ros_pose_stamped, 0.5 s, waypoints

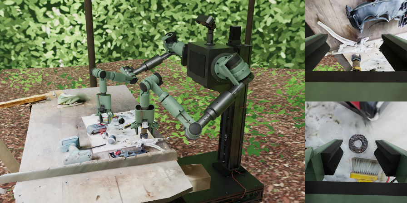R 577 -249 38, 0 0 -100, 81 -59 0, 46. L 457 232 151, -12 -38 -92, 95 -31 0, 69. Camera 943 1676 888, -32 -88 -34, -94 35 0
right_pose: {position: {x: 0.5774, y: -0.2491, z: 0.0377}, orientation: {x: 0.892, y: 0.452, z: -0.003, w: 0.000}}
right_gripper: {position: 0.0463}
left_pose: {position: {x: 0.4574, y: 0.2323, z: 0.1515}, orientation: {x: 0.794, y: 0.574, z: -0.162, w: 0.120}}
left_gripper: {position: 0.0695}

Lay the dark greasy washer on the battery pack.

right_pose: {position: {x: 0.5764, y: -0.2502, z: 0.0239}, orientation: {x: 0.892, y: 0.452, z: -0.004, w: 0.000}}
right_gripper: {position: 0.0161}
left_pose: {position: {x: 0.4575, y: 0.2322, z: 0.1516}, orientation: {x: 0.794, y: 0.574, z: -0.162, w: 0.120}}
left_gripper: {position: 0.0709}
